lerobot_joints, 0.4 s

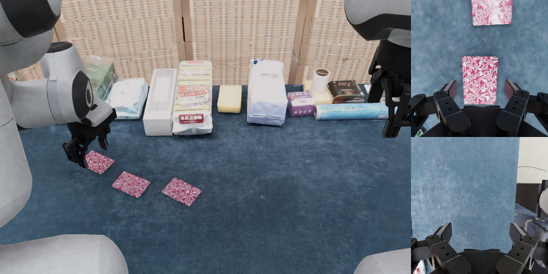R joints 0 -41 0 -153 -1 112 45, 331 -257 323, 0 -1 -100, -100 0 0, 85. L joints 13 24 0 -131 0 155 85, 515 365 34, 0 0 -100, -89 46 0, 70. Camera -166 14 748, 72 5 -69, 3 -100 -4
{"right_j1.pos": -0.4, "right_j2.pos": -41.0, "right_j3.pos": -0.4, "right_j4.pos": -152.7, "right_j5.pos": -0.8, "right_j6.pos": 112.0, "right_j7.pos": 44.9, "right_grip.pos": 100, "left_j1.pos": 12.8, "left_j2.pos": 24.2, "left_j3.pos": -0.1, "left_j4.pos": -131.3, "left_j5.pos": -0.1, "left_j6.pos": 155.4, "left_j7.pos": 85.2, "left_grip.pos": 83}

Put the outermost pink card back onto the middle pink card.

{"right_j1.pos": -0.4, "right_j2.pos": -41.0, "right_j3.pos": -0.4, "right_j4.pos": -152.7, "right_j5.pos": -0.8, "right_j6.pos": 112.0, "right_j7.pos": 44.9, "right_grip.pos": 100, "left_j1.pos": 13.0, "left_j2.pos": 25.3, "left_j3.pos": -0.2, "left_j4.pos": -130.8, "left_j5.pos": 0.1, "left_j6.pos": 156.0, "left_j7.pos": 85.1, "left_grip.pos": 83}
